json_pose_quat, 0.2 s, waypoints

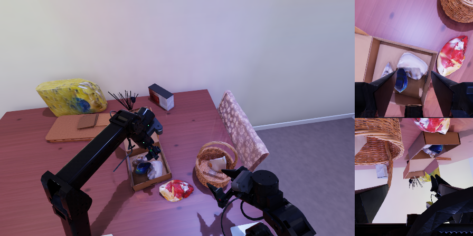R 184 -177 204, 66 61 -44, -61 78 17, 88. L 333 68 189, 12 -23 -96, -86 -50 1, 56. Camera -68 -28 801, 69 -3 -72, -7 -100 -3
{"right": {"position": [0.184, -0.177, 0.204], "rotation": [0.470, -0.232, 0.817, 0.240], "gripper": 0.088}, "left": {"position": [0.333, 0.068, 0.189], "rotation": [0.072, 0.859, -0.493, 0.113], "gripper": 0.056}}

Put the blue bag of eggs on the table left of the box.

{"left": {"position": [0.334, 0.097, 0.182], "rotation": [0.040, 0.861, -0.503, 0.060], "gripper": 0.055}}
